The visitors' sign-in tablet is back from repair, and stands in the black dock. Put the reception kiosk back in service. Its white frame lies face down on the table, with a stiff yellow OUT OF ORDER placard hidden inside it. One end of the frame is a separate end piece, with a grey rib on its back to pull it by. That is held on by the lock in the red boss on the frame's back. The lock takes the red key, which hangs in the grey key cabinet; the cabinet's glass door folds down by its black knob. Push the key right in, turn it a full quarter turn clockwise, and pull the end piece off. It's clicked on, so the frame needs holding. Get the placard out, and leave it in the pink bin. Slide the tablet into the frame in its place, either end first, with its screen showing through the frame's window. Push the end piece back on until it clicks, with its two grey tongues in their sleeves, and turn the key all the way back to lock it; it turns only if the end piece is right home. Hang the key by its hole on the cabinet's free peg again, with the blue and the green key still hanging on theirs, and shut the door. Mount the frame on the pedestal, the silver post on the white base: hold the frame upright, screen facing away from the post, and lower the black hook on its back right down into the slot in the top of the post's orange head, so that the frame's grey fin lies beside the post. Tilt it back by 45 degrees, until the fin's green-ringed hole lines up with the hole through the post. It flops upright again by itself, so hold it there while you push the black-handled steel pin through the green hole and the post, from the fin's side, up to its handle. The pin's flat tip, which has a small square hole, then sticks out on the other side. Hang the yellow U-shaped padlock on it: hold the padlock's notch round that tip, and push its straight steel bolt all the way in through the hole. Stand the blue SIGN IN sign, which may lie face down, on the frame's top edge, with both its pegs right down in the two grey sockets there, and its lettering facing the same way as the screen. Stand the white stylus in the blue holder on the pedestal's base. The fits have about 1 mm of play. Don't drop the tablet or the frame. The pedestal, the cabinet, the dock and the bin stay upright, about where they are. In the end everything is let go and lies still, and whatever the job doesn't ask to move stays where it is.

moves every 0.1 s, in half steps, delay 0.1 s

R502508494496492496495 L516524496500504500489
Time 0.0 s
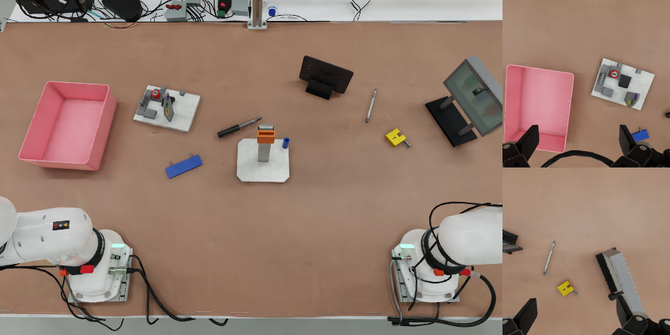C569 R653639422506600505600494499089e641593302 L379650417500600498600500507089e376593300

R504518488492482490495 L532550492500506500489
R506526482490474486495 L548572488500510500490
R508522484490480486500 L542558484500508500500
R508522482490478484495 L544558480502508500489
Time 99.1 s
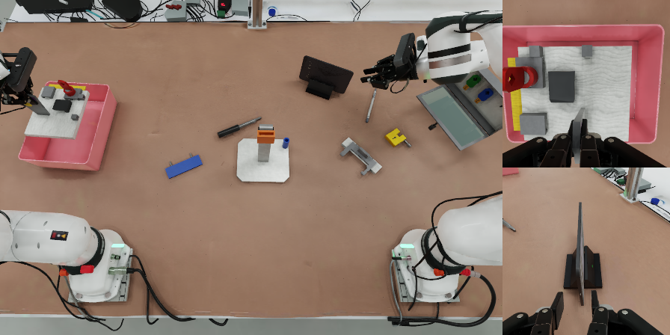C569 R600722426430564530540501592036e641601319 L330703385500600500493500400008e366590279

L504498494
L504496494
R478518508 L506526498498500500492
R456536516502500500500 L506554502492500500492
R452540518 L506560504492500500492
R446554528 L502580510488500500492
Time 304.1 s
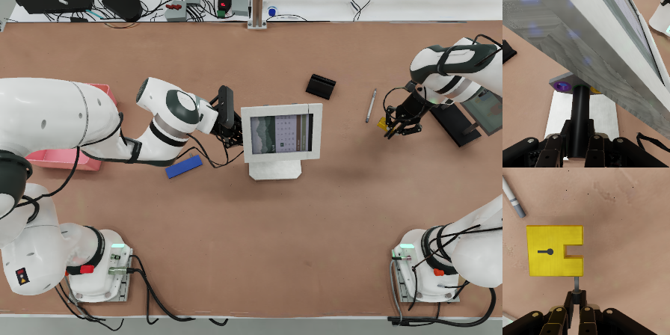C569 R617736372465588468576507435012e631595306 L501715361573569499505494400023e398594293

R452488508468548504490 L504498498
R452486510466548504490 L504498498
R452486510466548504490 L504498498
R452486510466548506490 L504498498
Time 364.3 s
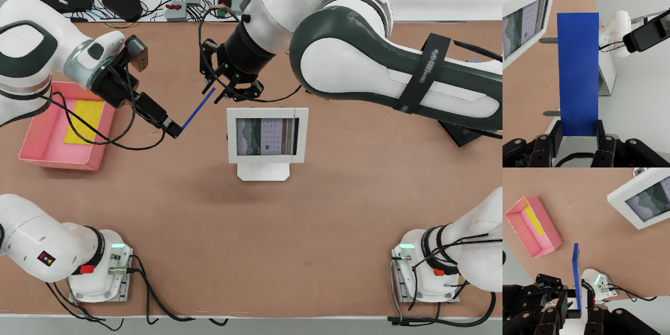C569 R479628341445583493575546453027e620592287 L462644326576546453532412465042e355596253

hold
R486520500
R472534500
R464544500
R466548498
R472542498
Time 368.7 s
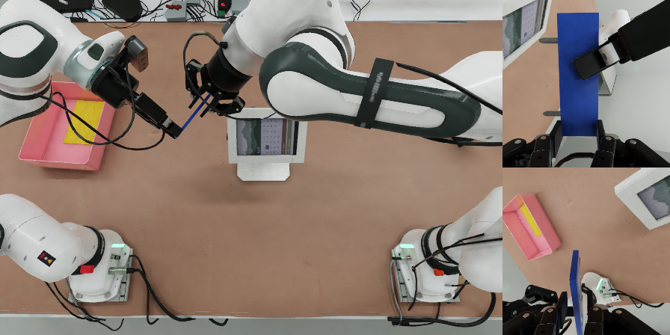C569 R470641340445583494575546453011e614594290 L462644325576546453531412465042e355596253

R498498498500500500490
R498498498498500500494
R498498498498500500494
R498498498498500500494
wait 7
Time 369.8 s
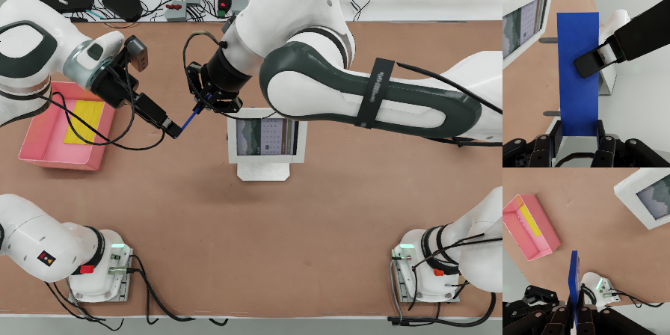C569 R470640340445583494575546453007e614594290 L462644325575546453531412465042e355596252

hold
L500502500500500500517
L500502500500500500517
L500502500500500500517
L500502500500500500511
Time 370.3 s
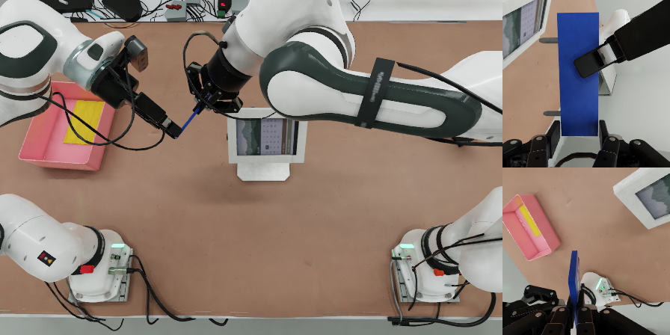C569 R471641340446584493576545453007e614594290 L462644325575546453531412465059e355596252

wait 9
L480486516
L460474528
L440462540
L426456544
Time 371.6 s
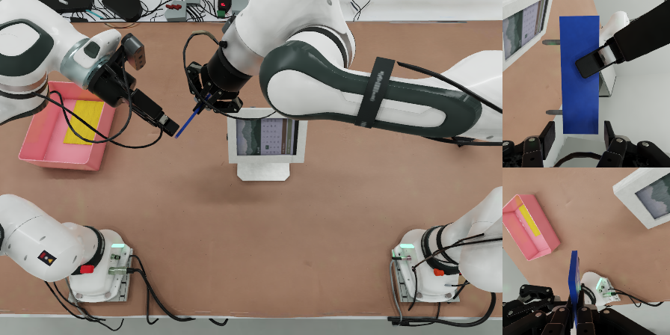C569 R470640340445584493575545453007e614594290 L459642327576545454531412465059e355596252

R514508516490508496494 L442468534
R530514532478516490494 L466484522
R544520546468524484494 L486498510498504506500
R552522554462528482494 L496504504498504506500
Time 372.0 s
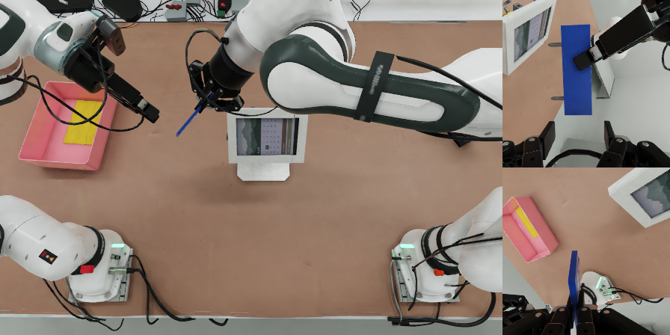C569 R472642342447584491574541447007e614594291 L453637331577544455530411464059e355596252

R550522554460530482494 L496506504498504506500
R548524550460532482494 L498506506498504506500
R548524546460532482494 L498504506496504504500
R548522544458532480494 L500502508
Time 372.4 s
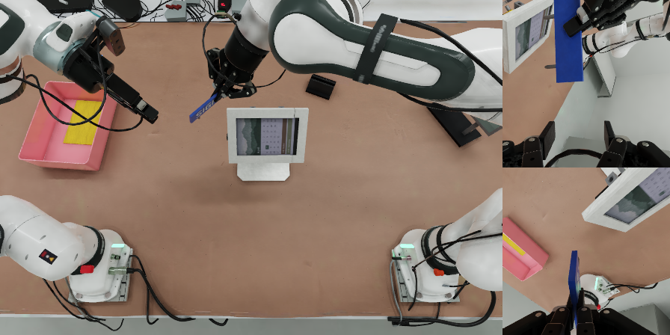C569 R481646352452585480566521428007e613596296 L452637331576546454531412464059e355596252

R548522542458532480494 L502502508
R548520544458532480494 L504502508
R548520546458532480494 L504502504
R548522546458532480494
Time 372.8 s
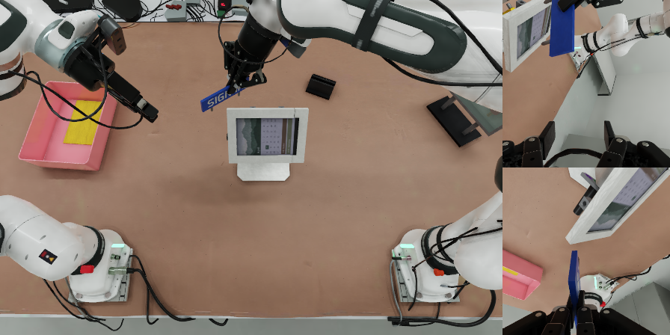C569 R489650359455584470555499416007e611598301 L452638332575546453531412465059e356596254

R548522546458532480494
R548522546458532480494 L500498496
R548520546458532480494 L498498496
R548520546458530480494 L498498498
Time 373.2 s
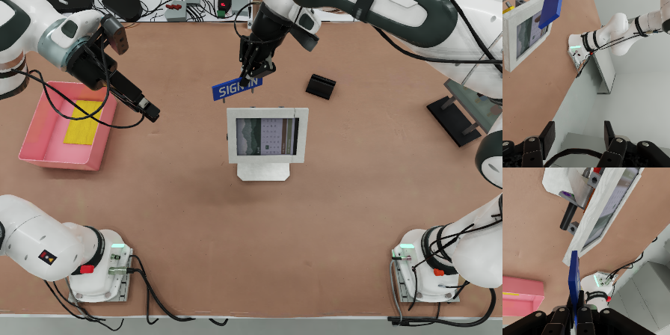C569 R496653367457581460540477411007e610602308 L452638332575545452531412465059e356595255

R546520546460530480494 L498498498
R546520546460530480494 L498498498
R542518542462528480494 L498498496
R540516538462528482494 L498498496
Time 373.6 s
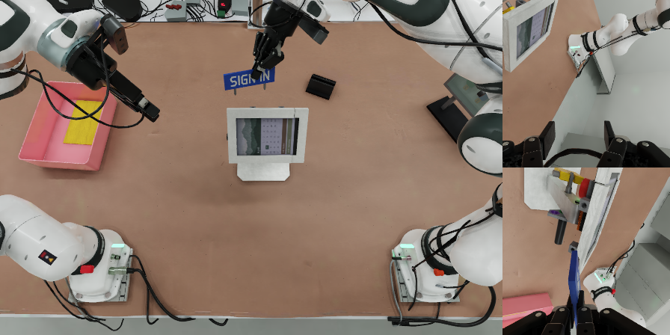C569 R503657375456575451525458413007e609605315 L452638332575545452531412465059e356595255

R536514534466524482494 L498498496
R534512530470522484494
R530508524474520486494
R526506520476518486494
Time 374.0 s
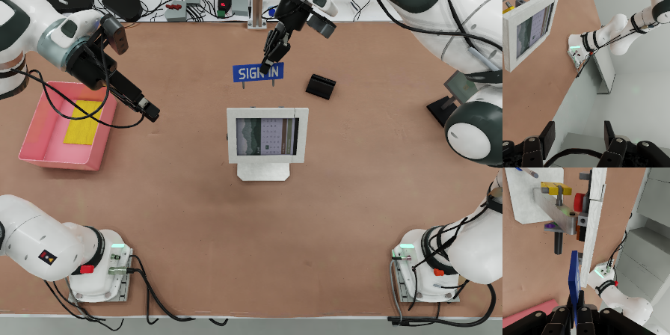C569 R508659381454570445512444418007e609609321 L452638332575545452531412465059e356595255

R526506516478516486494
R526506514478514486494
R522508510480514488494
R520510506480512490494
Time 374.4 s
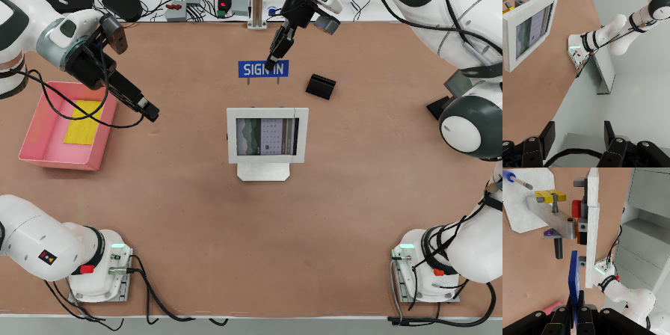C569 R511660383453567442505437422007e609611323 L452637332575545452531412465059e356595255

R516520490484510490494
R514526478488506492494 L500504498
R512526470492504492494 L500504500
R510524466494504494494
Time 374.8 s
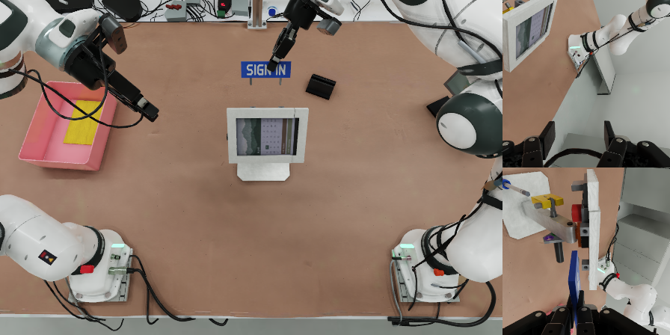C569 R513664384453565440501432426007e609612325 L452637332575545452531412465059e355595255

R508520466496504494494
R508516466498504496494
R508512466
R512510464
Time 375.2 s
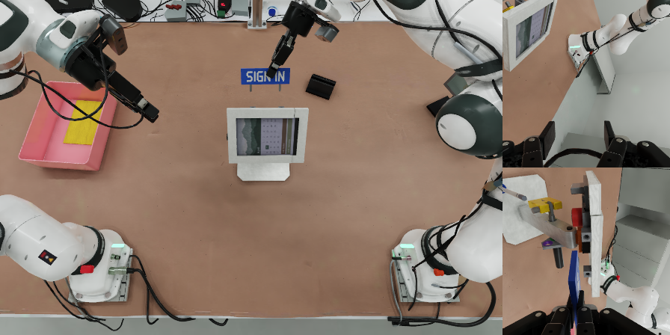C569 R512668382454564439500431428007e609612324 L452638332575545452531412465059e355595255

R512508464
R514506466
R514502470
R514498474
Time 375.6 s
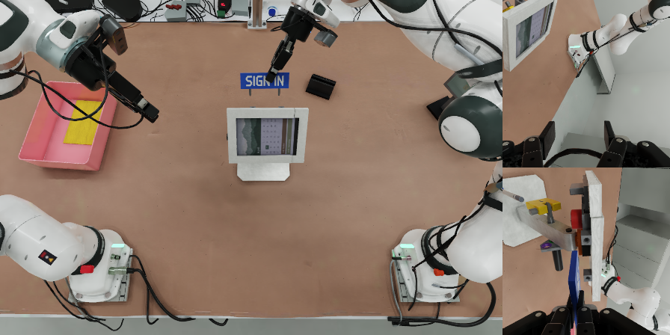C569 R512670380454564439500431428007e609611323 L452638332575545452531412465059e355595255

R514496478
R514496480
R514496480
R512502482
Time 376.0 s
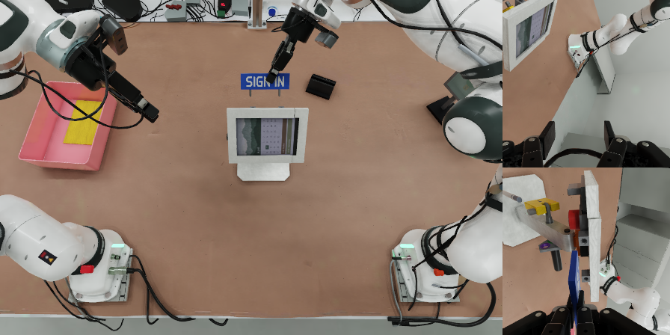C569 R512668379453565440499432427007e610609321 L452638332575545452531412465059e355595255

R510508488
R506514494
R502514500
R500510502
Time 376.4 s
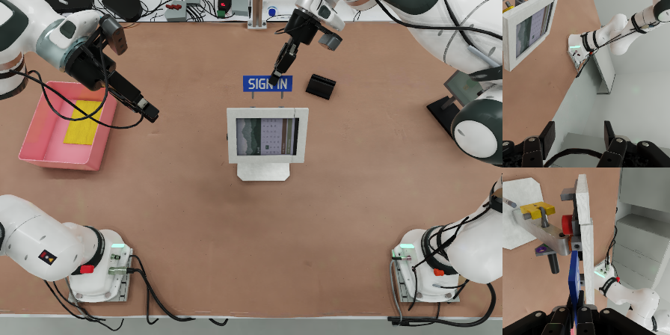C569 R514668377453565440498431427007e611607319 L452638332575545452531412465059e355595255

R498504504
R496500504
R496498506
R496498506
R496498506
R496498506
R496500504
